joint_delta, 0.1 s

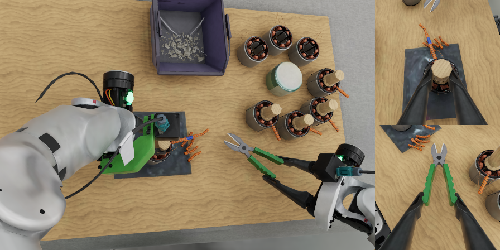R joints 2 -56 29 -12 34 19 10, 213 -169 68, 49 61 -62, 78 -63 0, 36. L joints -76 23 -117 28 -51 -31 -17, 259 17 73, -9 -79 -60, -99 11 0, 19. Camera 161 202 712, 18 -33 -93, -10 -94 32

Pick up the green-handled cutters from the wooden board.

R457471499480534542564498 L503501497501501501502488
